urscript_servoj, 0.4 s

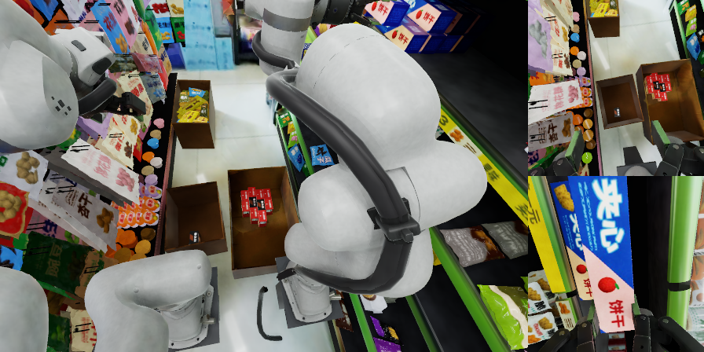R joints -27 -15 34 -105 -78 83 4, 470 -387 79, -2 -100 -6, 0 -6 100, 42. L joints 4 -57 5 -140 0 112 9, 350 275 -111, 49 -1 -87, -1 -100 0, 88. Camera -98 19 259, 54 -15 -83, -16 -99 7
servoj([-0.4645, -0.2641, 0.5935, -1.8292, -1.3542, 1.4459, 0.0651]) # right
rq_move(132) # right
servoj([0.0698, -1.0034, 0.0895, -2.4416, 0.0017, 1.9473, 0.1650]) # left
rq_move(0) # left

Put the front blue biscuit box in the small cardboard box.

servoj([-0.4533, -0.2782, 0.5935, -1.8278, -1.3360, 1.4530, 0.0571]) # right
rq_move(250) # right
